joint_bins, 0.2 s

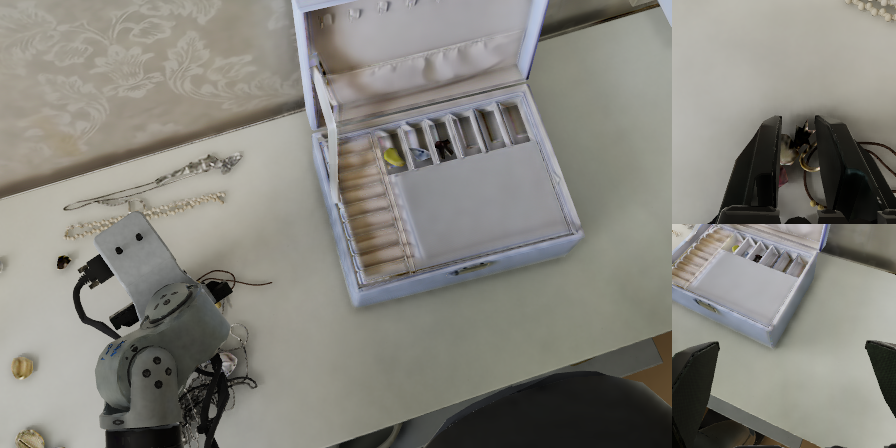R joints 10 -36 -68 -49 17 73 83, 173 -271 203, 74 36 -57, 40 -91 -5, 82. L joints -38 32 -11 7 -84 52 65, 331 186 13, 47 17 -86, 31 -95 -2, 19. Camera 108 81 769, 30 -10 -95, -32 -95 0

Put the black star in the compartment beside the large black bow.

128 128 128 128 128 128 128 255 128 128 128 128 128 128 129 57
